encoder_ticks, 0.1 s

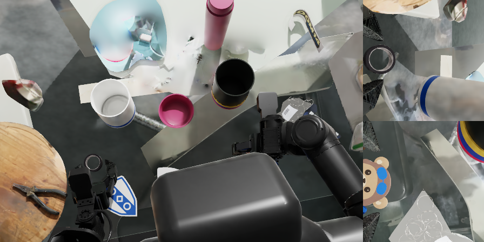R joints 6 -22 16 -93 -83 60 -61, 226 -204 -13, 0 0 -100, -18 -98 0, 95. L joints 34 23 -12 -102 24 11 16, 278 256 12, 71 0 -70, 0 -100 0, 66. Camera 94 40 1275, 20 -4 -98, -18 -98 0
2121,1794,2230,989,1099,2732,1356,95,2440,2309,1916,890,2317,2178,2229,66

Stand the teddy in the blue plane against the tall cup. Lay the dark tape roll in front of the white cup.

2124,1793,2223,978,1085,2738,1340,82,2440,2309,1915,890,2318,2178,2229,38
